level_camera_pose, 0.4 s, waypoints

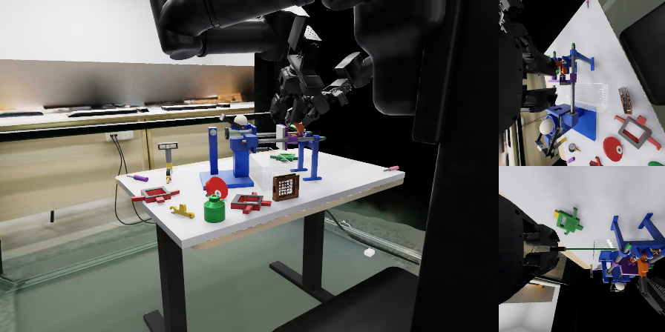R 159 174 1261, -81 56 -19, -54 -83 -13, 12. L 110 125 973, -12 86 49, -97 0 -23, 30. Camera 313, 0 26 96, 100 0 0
R540544565419556481446417487012 L528531493488586549403500477030

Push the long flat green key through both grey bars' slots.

R540543565419556481446417487000 L527536495489587549403500477030
